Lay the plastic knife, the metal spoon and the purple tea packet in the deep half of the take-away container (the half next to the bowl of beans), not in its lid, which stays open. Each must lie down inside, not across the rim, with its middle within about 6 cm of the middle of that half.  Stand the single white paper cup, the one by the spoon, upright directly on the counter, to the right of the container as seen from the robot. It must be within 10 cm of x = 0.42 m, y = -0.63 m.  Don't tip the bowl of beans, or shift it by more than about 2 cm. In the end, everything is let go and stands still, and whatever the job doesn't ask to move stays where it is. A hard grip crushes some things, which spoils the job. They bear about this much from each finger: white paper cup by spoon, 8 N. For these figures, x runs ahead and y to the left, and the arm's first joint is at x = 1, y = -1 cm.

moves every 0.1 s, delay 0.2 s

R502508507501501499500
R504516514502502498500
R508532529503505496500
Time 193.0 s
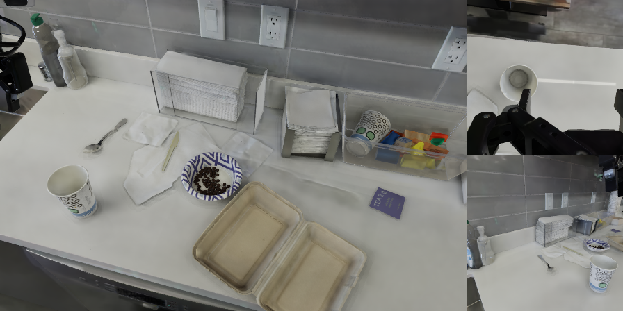C549 R393602370481595476403486520088e409535267

R512546541504507494500
R515557551505509492500
R517564556505510492500
R519565558505510491500
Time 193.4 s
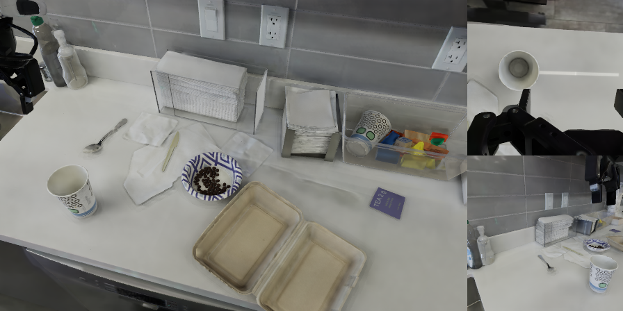C549 R395611378482597481404487524088e409534271

R519565559505511491500
R519564560506511491500
R518563560506511492500
R518562561506510492500
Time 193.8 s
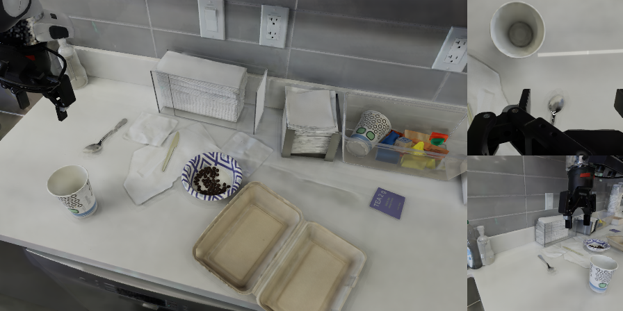C549 R399628393488598487405492531088e411535283

R518561562505510492500
R517560563505509493500
R516560564504508494500
R514554557503506496500
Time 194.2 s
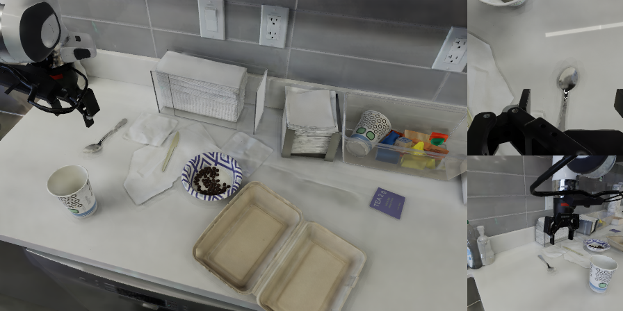C549 R404650411495600496409498541088e413539302

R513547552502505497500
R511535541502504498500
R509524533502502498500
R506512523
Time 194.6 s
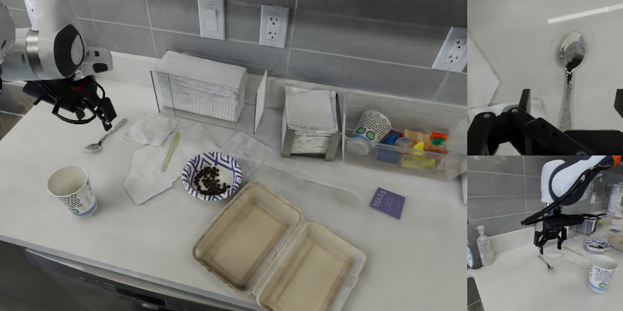C549 R407667425498600499411499546088e416547318

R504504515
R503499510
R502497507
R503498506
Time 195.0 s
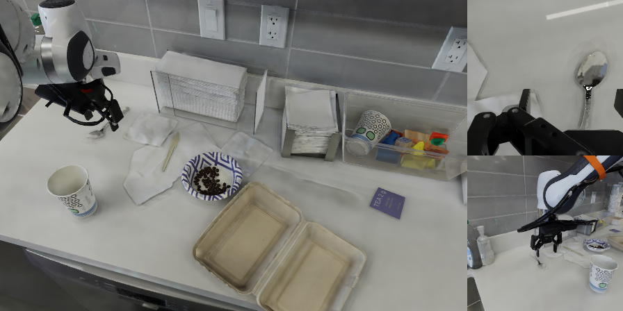C549 R409672430498600499411499546088e417551324

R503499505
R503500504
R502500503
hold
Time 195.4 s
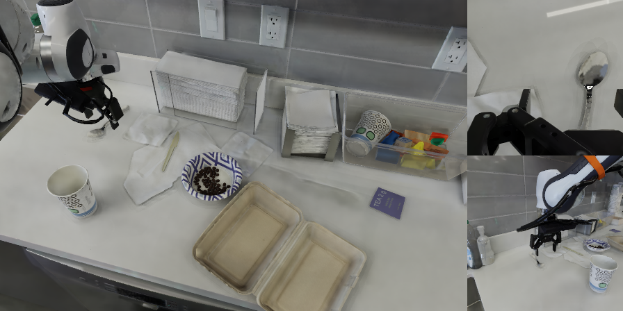C549 R409671431499600500412499547088e417551324

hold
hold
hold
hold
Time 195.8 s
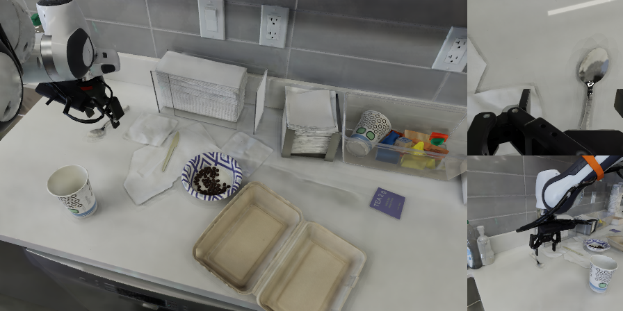C549 R409671432500600501412500547088e417552324

hold
R498500510499500500460
R496499521499500500460
R494502533499500500460
R492506540499500500460
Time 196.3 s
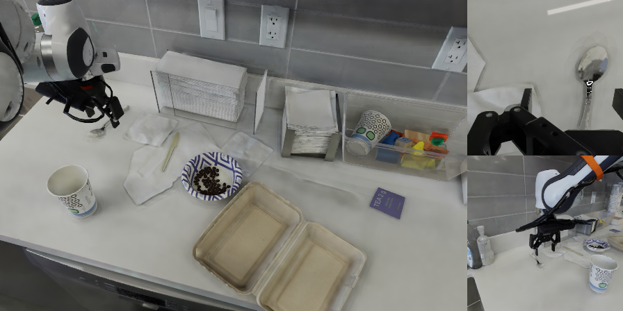C549 R409671433500600501412500547080e417553326

R494517532498500500467
R497526523498500500477
R499530512498500500488
R501529506
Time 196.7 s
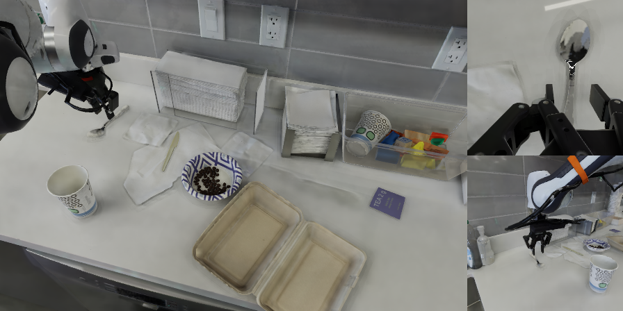C549 R407673442500600501412500547039e416558332

R500522504
R500515505
R499510505
R500507505
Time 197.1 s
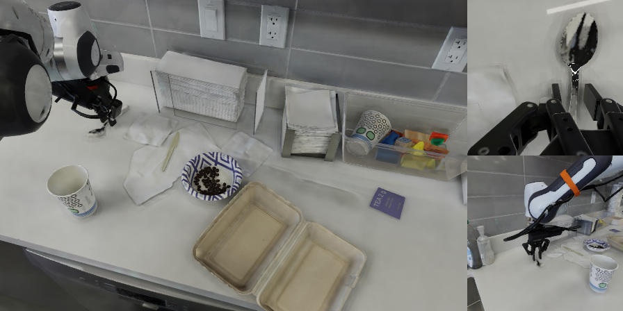C549 R407682444501600498412501547032e416563336

R500505504502500501468
R500506503502500501468
R500506503501500501471
R500506501501500501482
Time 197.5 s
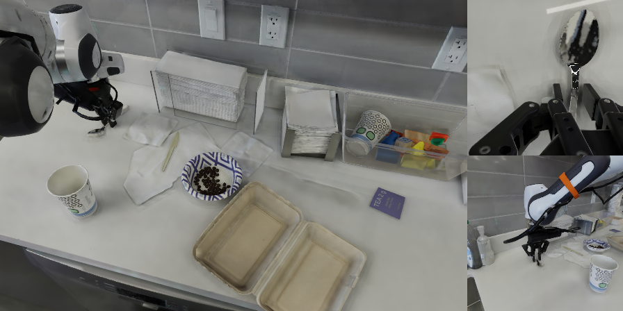C549 R407683444501600499412501547029e416564337

R500506501501500501491
R500506501501500501492
R500506500501500501492
R500506500
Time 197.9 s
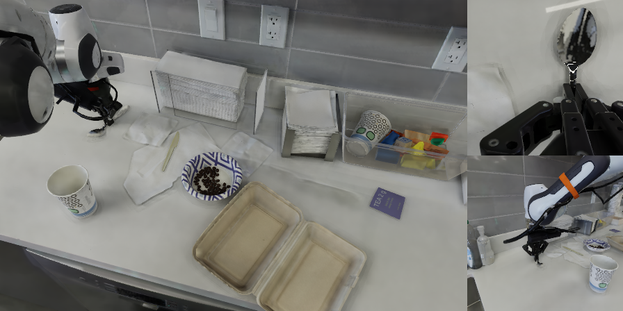C549 R407683445500600499412501547008e416564337

R500506499
R500506498
R500506498
R500506498
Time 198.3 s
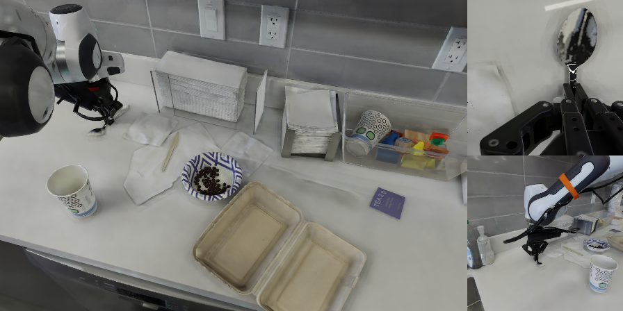C549 R407683445500600500412500547008e416565337

R500506498
R500506498
R500506498
R500506498
R500506498
R501495497
R502484496
R505461492
R508437489
R519420475
R528412460498500501492
R539427441498501502492
R547447426497502502492
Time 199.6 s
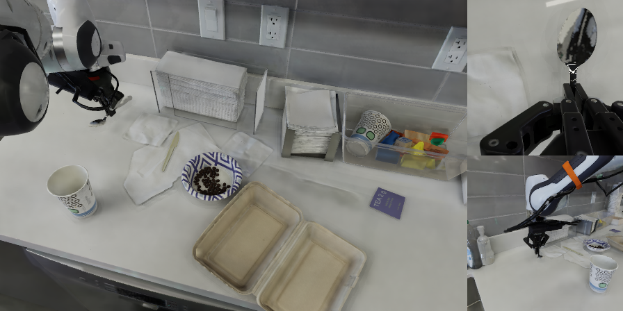C549 R410674446501600502412500548008e417561334

R552468416497502502492
R553480412497502502492
R552485413499502502492
R551485417501502503492
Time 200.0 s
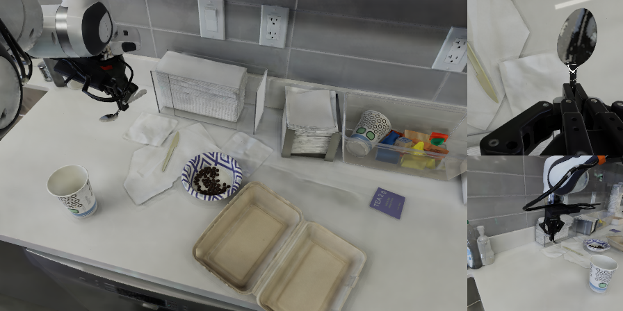C549 R428658431502600500414502551008e420548319

R550485419502502503492
R549484421502502502492
R548484422503502502492
R547484424503502502492
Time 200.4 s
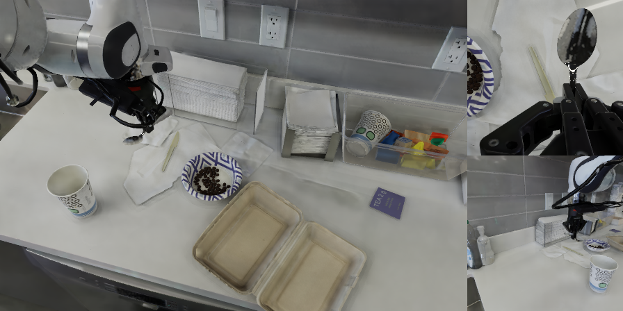C549 R448657410502600497416503554008e422541305

R546484425503502502492
R546485427503502502492
R546485428504502502492
R546486430504502502492
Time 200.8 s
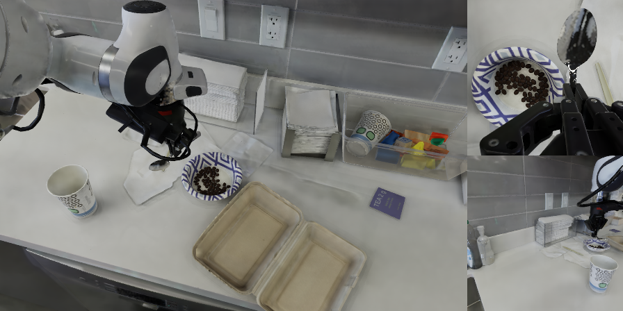C549 R467656389502600497418503557008e422537293

R546486432504501502492
R545486435503501501492
R538487443503501501492
R532488451
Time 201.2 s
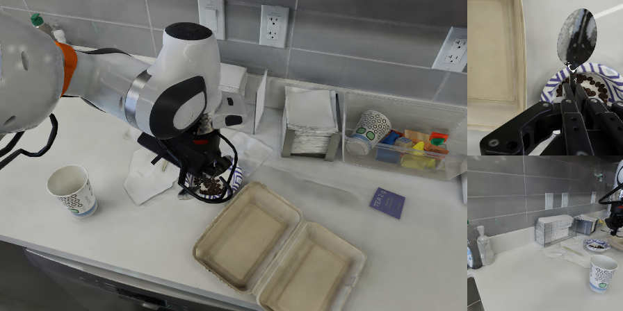C549 R483655372501600497420502560008e422535285

R521489463
R513489473
R503489484
R497490491
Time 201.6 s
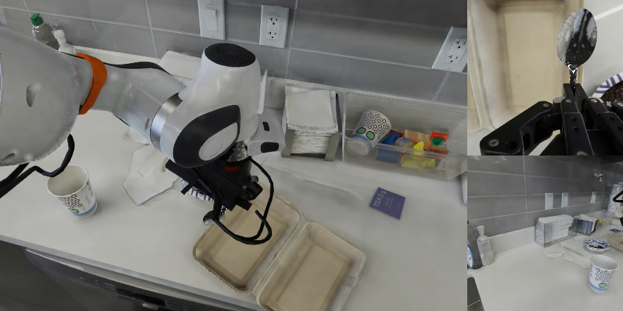C549 R498654355499600498422501562008e422535280

R494490494
R493490495
R493490495
R493490495
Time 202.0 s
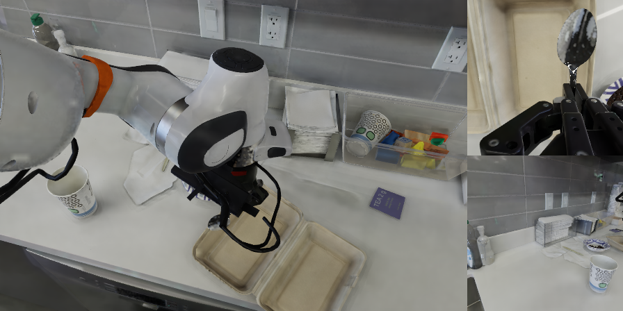C549 R500654354499600498422501562008e422535280

R494490495
R495492496
R496495496
R498499497
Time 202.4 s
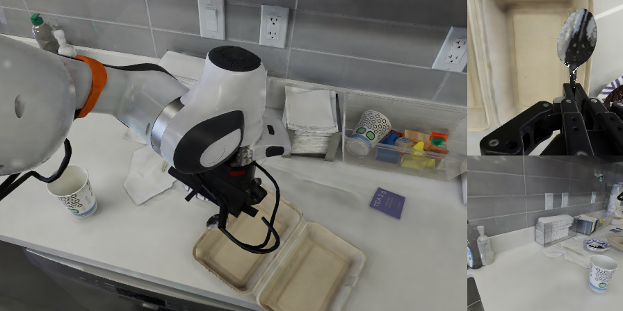C549 R499653353500600499421500561008e421535278

R499501498
hold
hold
R501501501
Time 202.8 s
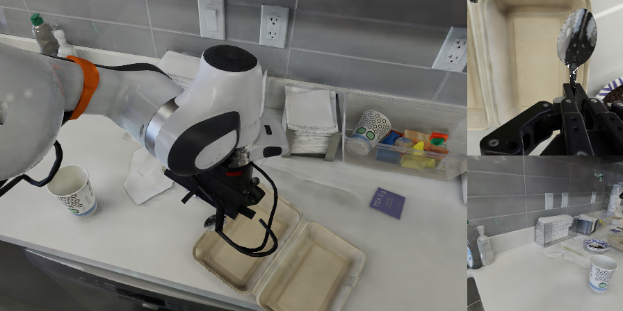C549 R498651352500600500420500561008e420535276

R502501501
R502501502
R502501502
R502501502
R502501502
R505509502500501500492
R507518503
R510533505
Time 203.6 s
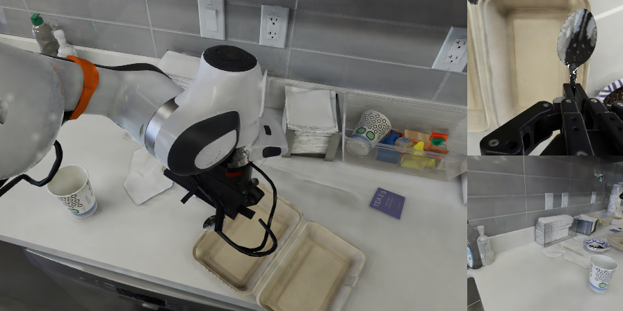C549 R498652352500600500420500560008e420535277

R513546507
R511555508
R508559507
R505553505503502500492
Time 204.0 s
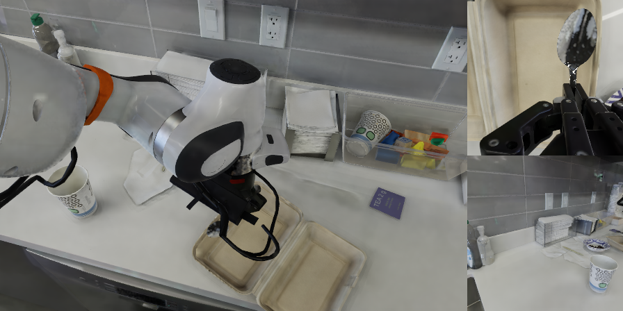C549 R500660352500600498420501561008e424535282

R503545504503502500492
R502535504504502499492
R502528504504501499492
R501519504504501499492
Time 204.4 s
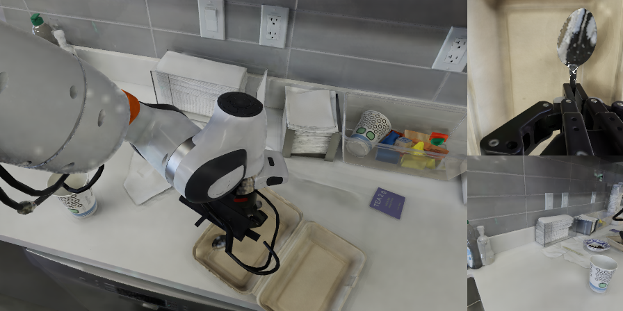C549 R501674353499600496421502561008e430538291

R500512503504501499492
R499506504504501499514
R499502504504501499513
R499501504504501499513
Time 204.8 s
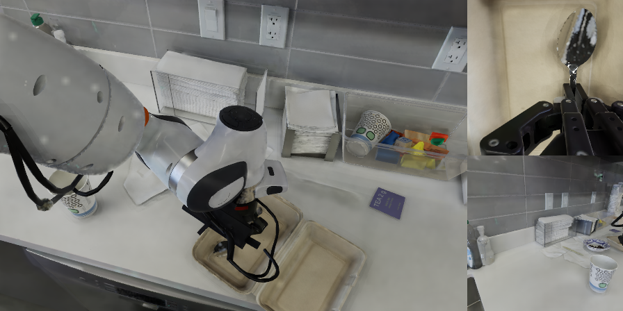C549 R501681353500600496421502561008e433540295

R499501504504501500500
R499501504504501500500
R498501502503501500500
R498501500
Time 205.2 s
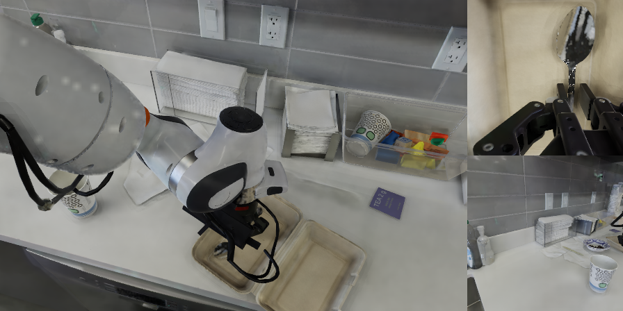C549 R502681353500600498421501561021e433540296

hold
hold
hold
hold
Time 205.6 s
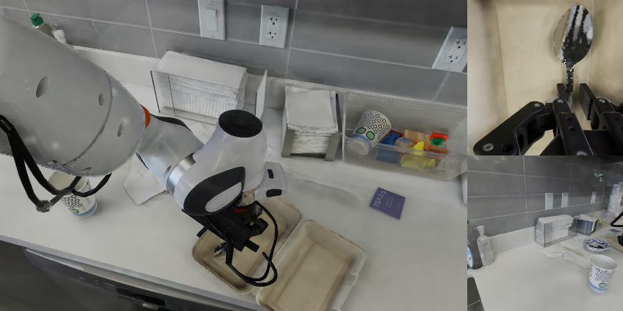C549 R501682354500600500421500562021e433540296

hold
hold
hold
hold
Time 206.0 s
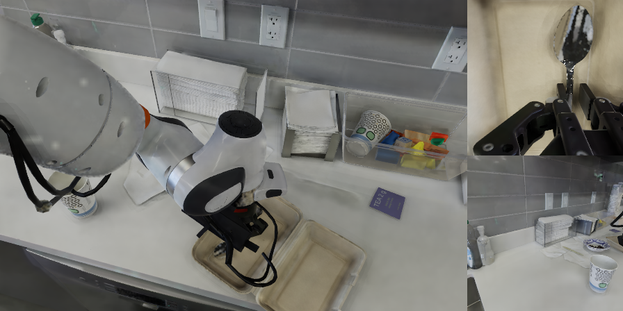C549 R501682353500600500421500562021e433540295

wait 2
R500488500
R499477500
R496455503
R492437505499498500500
R479439523498493500519
R467448539497490499519
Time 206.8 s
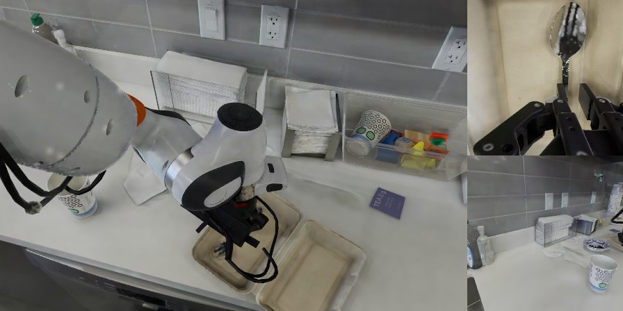C549 R501678355500600501421499562021e431539293

R455470554497487499516
R450488562496485499506
R450499564495484499500
R453504565494484499500
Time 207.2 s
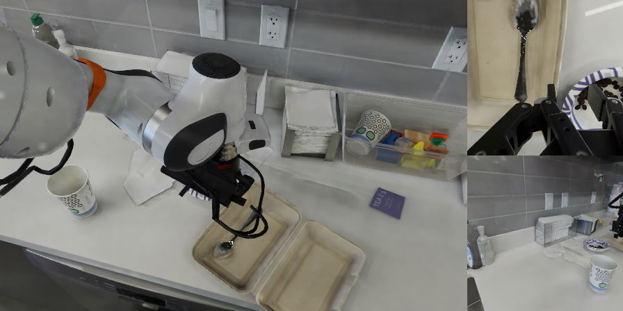C549 R490660368500600505414497551040e424536285

R456507568494485499500
R458510570495486499500
R460519569495487499500
R462528568495488499500
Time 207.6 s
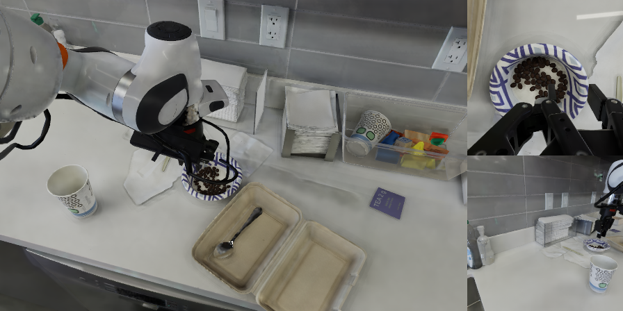C549 R472658387500600504406498534040e422537291

R469536558495492500500
R477542550495495499500
R488539537496498499500
R496534529497500498500
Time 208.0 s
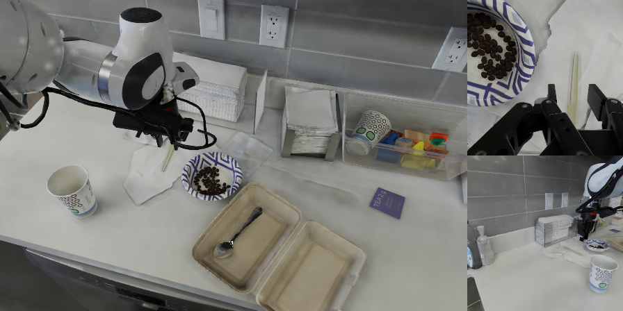C549 R457664404499600503402498521040e423540303

R503524520498501498500
R506515514498502498500
R506510510498502498500
R506507508498502497500
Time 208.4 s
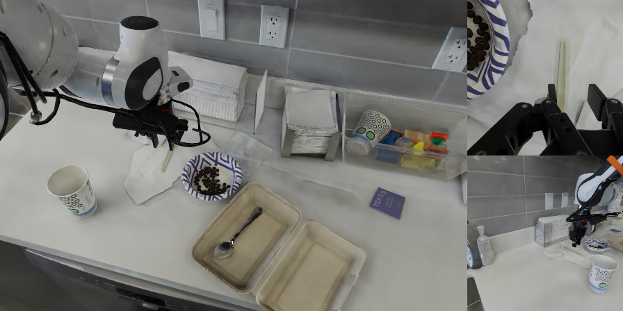C549 R453671411498600501402498519040e425544312

R505507506498502498500
R505508505498501498500
R504508505
R503506503
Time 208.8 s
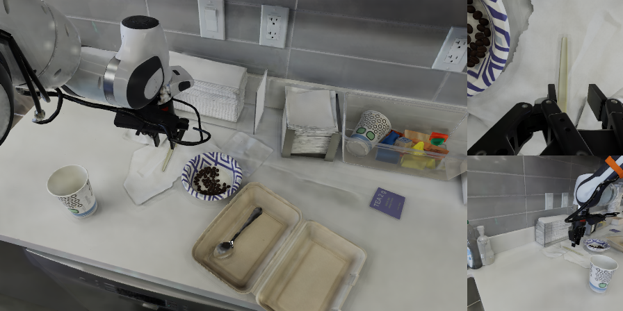C549 R454672412499600501402498520040e425545313

R502503502
hold
R501498499
R500498498
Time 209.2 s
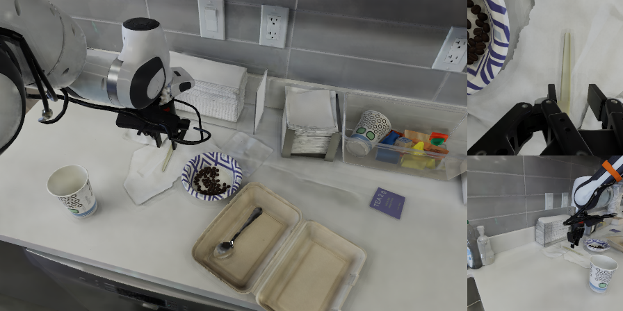C549 R455674413500600500402500520040e426547315

R499498497
R498499497
R498498497
R499498498
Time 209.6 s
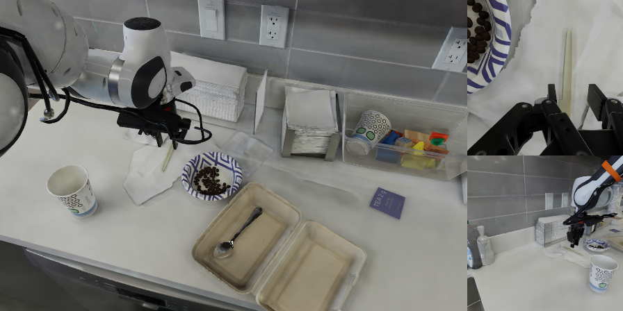C549 R455674414500600500402500520040e426547315

R500498498
R500498498
R500498498
R500504501500500500493
R501509504500500500493
R501515505500500500495
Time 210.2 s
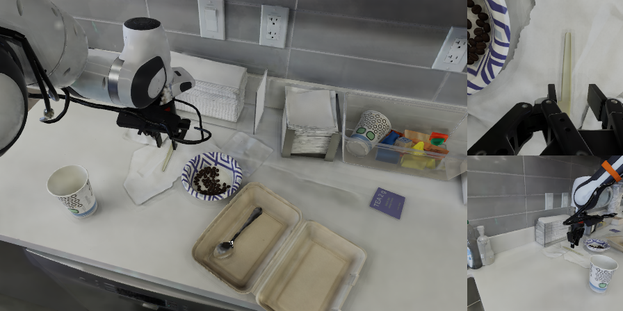C549 R455674413500600500402500520039e426547315

R502520506
R502523507
R502524508
R503522509
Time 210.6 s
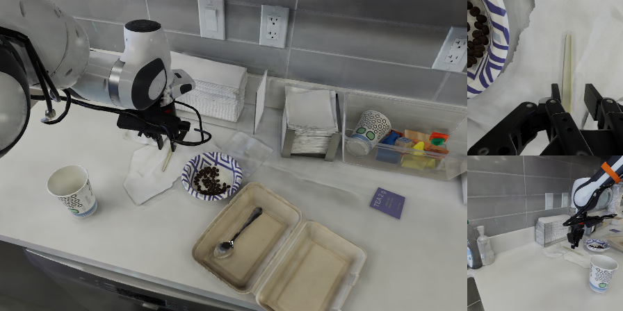C549 R455676413499600498402500520033e426547316

R503520510
R503516510503500499500
R503513510503500499500
R503509509503500499467
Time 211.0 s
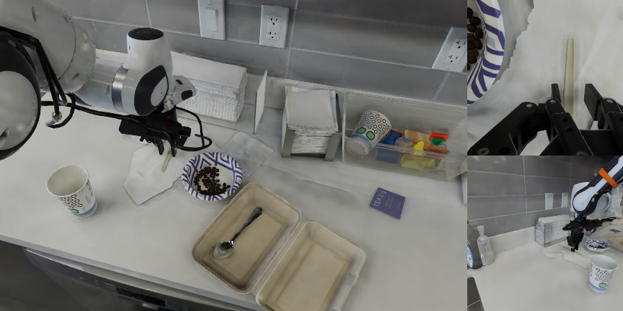C549 R454680412499600497402499520033e427549318

R503507509503500499467
R503506509502500499470
R503506508502500499480
R502506507502500499491
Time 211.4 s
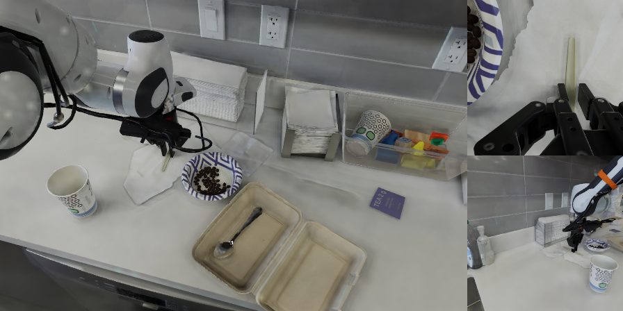C549 R455681413499600498402499520014e427549319

R502507506
R502499505
R501491504
R501479502
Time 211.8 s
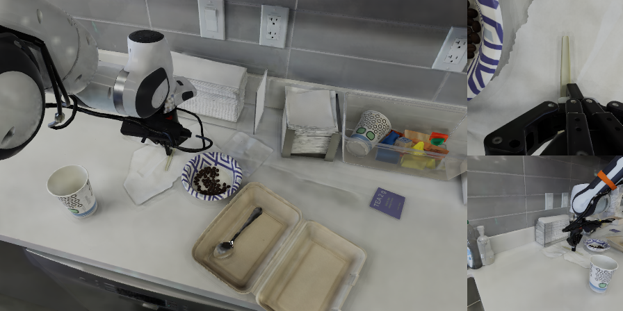C549 R455681414499600499402500520000e427550319

R500469501
R499466498
R498466494
R497474492
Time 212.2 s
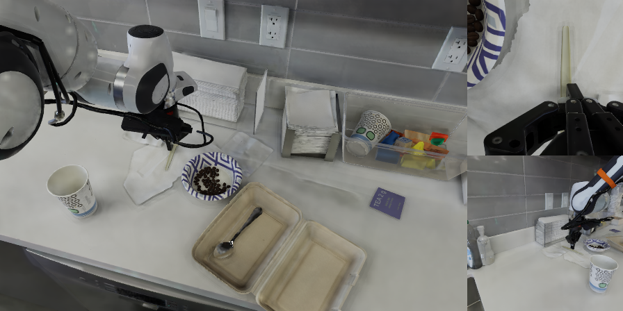C549 R456678417500600501402500520000e427549319

R496483491
R496490491
R496494491
R496495491
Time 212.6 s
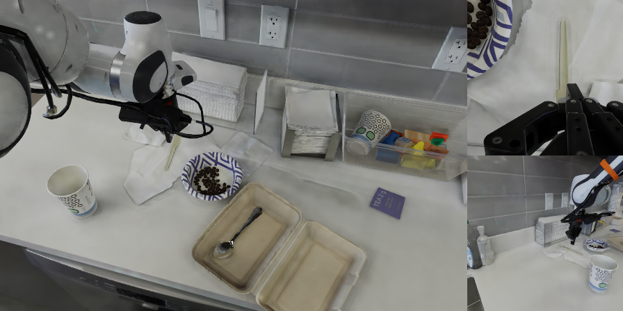C549 R456672417500600502402500520000e426547316

R497495492
R497495494
R498496496
R498499497
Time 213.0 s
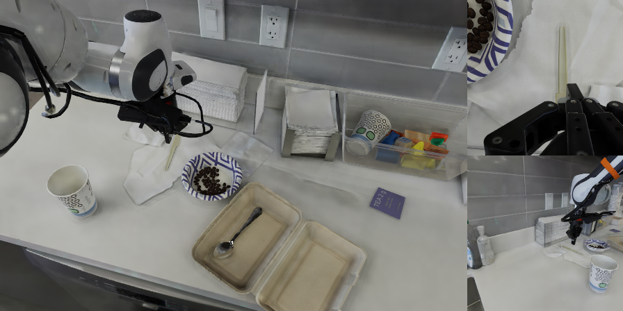C549 R456671416500600500402500520000e426547315

R499501498
R499502499
hold
hold
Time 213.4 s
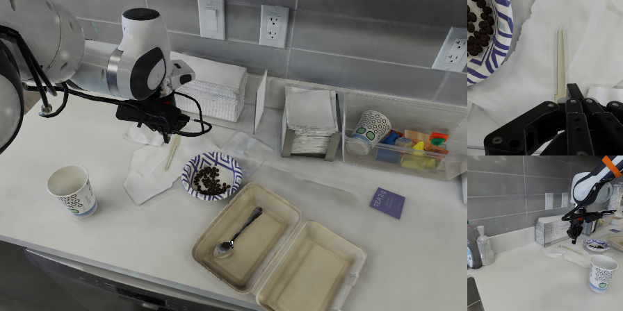C549 R455670415500600500402500520000e426546314

hold
R501500501
R501500501
R501500501
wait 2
R503508503500498500533
R505516505500497500533
R506524506500496500530
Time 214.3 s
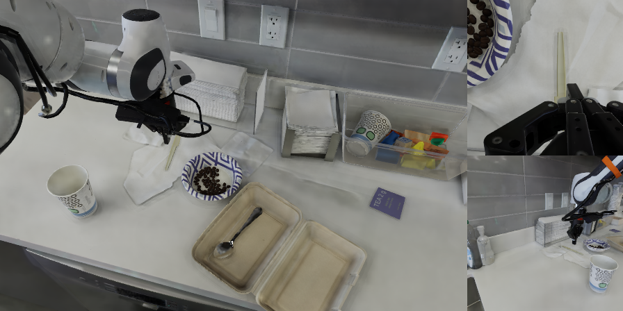C549 R455670414500600499402500520001e426546315

R507531507501496500520
R506533507501496500511
R505532506500496500500
R504527505500497500500
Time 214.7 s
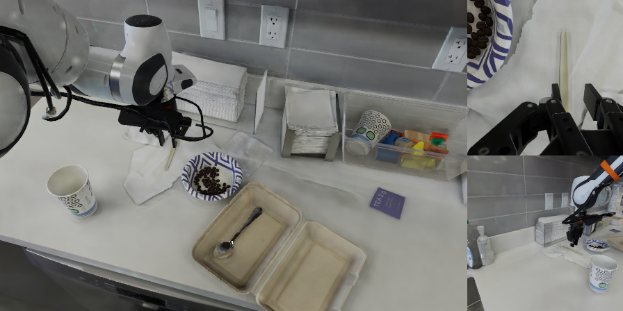C549 R456673415500600499402500519032e426547316

R504521506
R504517506
R504514506
R504510506501497500467
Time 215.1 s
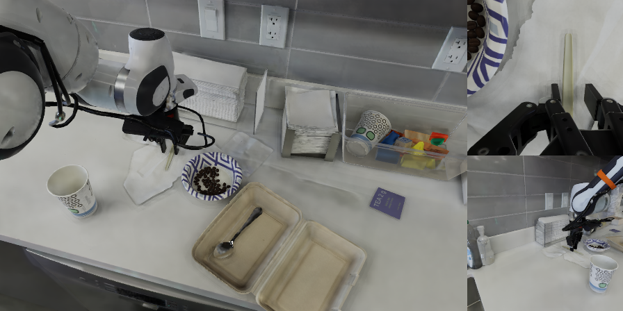C549 R456681415500600499402500519033e427550320

R504508505501497500467
R504507505501497500470
R504507505500498500481
R504507504500498500487
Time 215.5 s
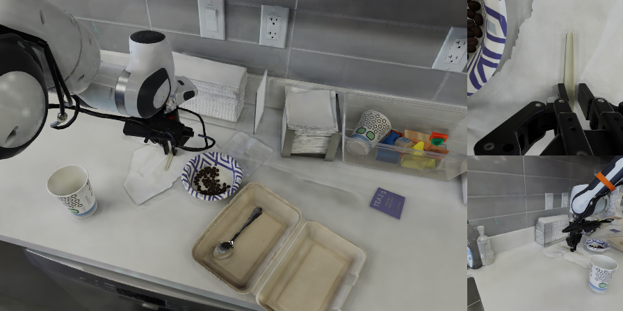C549 R456682415500600499402500518016e428550320

R504506504500498500487
R504505504500499500487
R503505504
R502505503
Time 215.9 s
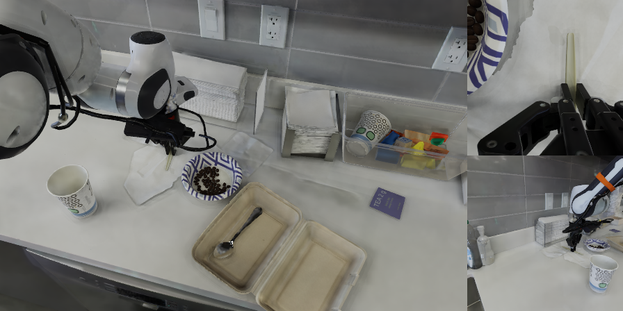C549 R456682415500600500401500517012e428551321

R501505502
R500505500
R500505499
R499504499
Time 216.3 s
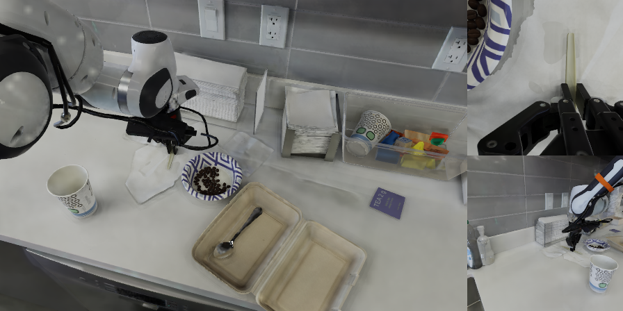C549 R457682416500600500401500516012e428551321

R499504499
R499504499
R499504499
R499504499
R499504499
R499504498
R499497498
R499489498
R499477498
R498465498
R497460496
R495458493
R495465491
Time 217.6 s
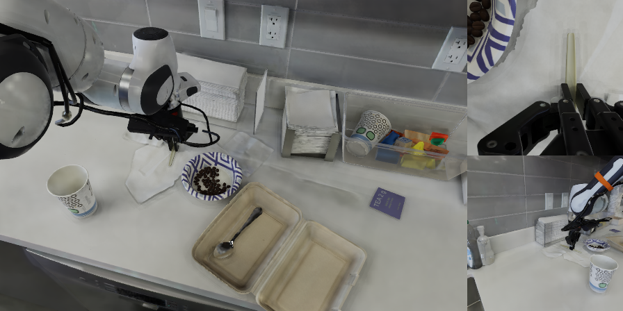C549 R458680418501600501401500517012e428551321

R494474489
R494481489
R494485489
R494486489
